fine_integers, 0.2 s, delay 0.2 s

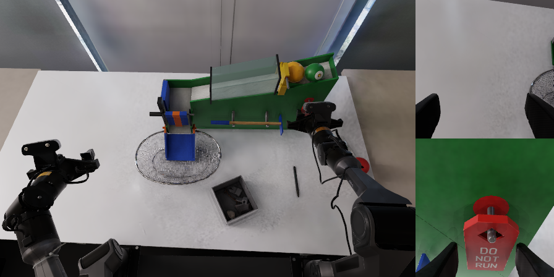R 478 -288 172, 88 2 -47, 5 -100 6, 53. L 243 391 266, 75 17 -64, 22 -97 0, 81. Camera 3 0 875, 46 5 -89, 6 -100 -2
47759,-28839,17190,26735,1222,15984,5268,24282,39139,26633,-27448,-3106,-12793,8097

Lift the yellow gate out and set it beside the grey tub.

46598,-28956,17745,26742,1222,15971,5322,24278,39114,26617,-27455,-3098,-12782,8102
